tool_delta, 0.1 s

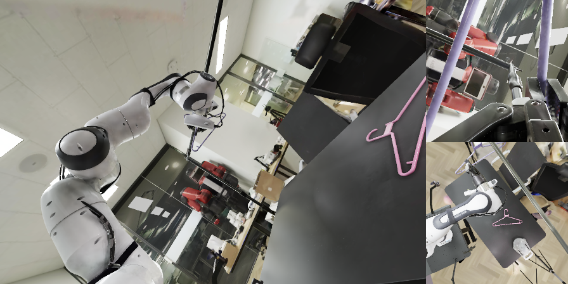R 274 -281 860, -38 -3 92, -36 -92 -18, 6. Camera 378, 30 -19 93, 52 85 0

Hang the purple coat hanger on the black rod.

R480492502501504503494
